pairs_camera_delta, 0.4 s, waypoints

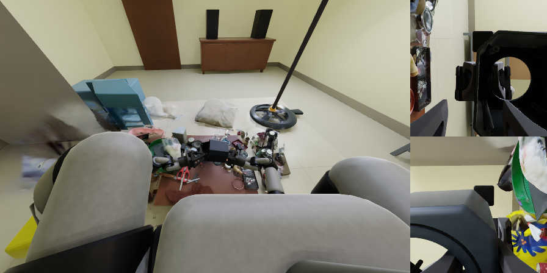R 89 100 655, -93 -32 18, -10 69 71, 24. L -14 113 644, 93 -19 32, 11 -68 -72, 40. Base. Camera 737, 0 -70 -72

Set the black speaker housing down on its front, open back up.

R: rotation rx=+0.0 ry=+0.0 rz=-0.1 grip=-24 | L: position x=+38 y=-8 z=+12 rotation rx=+0.6 ry=+0.8 rz=+0.1 grip=-1
